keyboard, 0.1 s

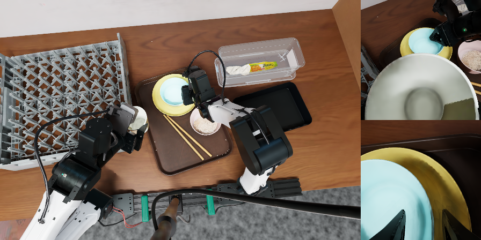R 18 863 396, -36 73 58, 92 19 34, 33. L -144 670 203, 37 61 70, 88 0 -47, 74. Camera 906, -1 96 29, 100 1 0

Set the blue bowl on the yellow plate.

R> d8 r11 s10 e1 L> x40
